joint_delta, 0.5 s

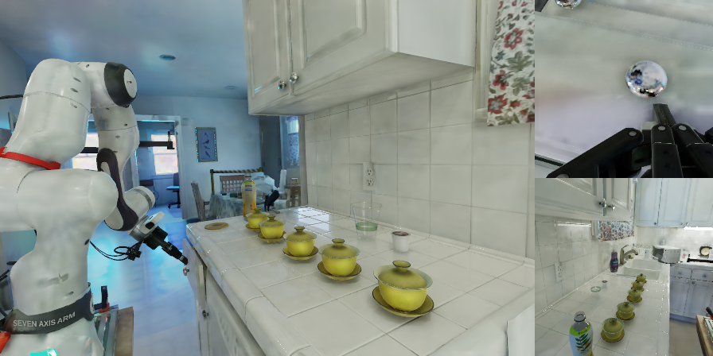R joints 67 22 -2 -138 -77 135 130, 306 368 -102, 67 -21 -71, 2 97 -26, 0. Camera 149 -623 280, 47 88 -9, 88 -47 -5

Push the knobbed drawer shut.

R499516478515448502530501
